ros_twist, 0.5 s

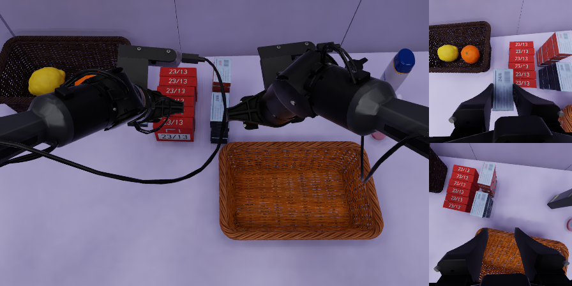R 373 -114 155, 39 11 -91, 18 -98 -4, 53. L 399 120 146, 51 13 -85, 1 -99 -14, 35. Camera 32 -19 685, 47 -1 -88, -1 -100 0

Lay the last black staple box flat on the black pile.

right_twist: {linear: {x: -0.103, y: -0.133, z: -0.036}, angular: {x: -0.02, y: -0.15, z: 0.12}}
right_gripper: {position: 0.054}
left_twist: {linear: {x: 0.043, y: -0.217, z: -0.020}, angular: {x: -0.22, y: 0.11, z: -0.07}}
left_gripper: {position: 0.032}
